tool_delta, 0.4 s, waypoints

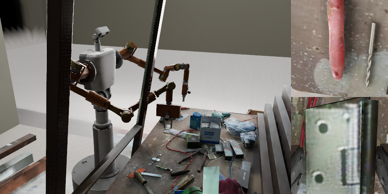R 149 783 1574, -3 98 -17, -96 2 29, 37. L 323 776 2081, -6 100 1, -17 0 -99, 60. Camera 875, 0 34 94, 100 0 0

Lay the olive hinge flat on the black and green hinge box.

R504425490520493454489 L500500500500500500501
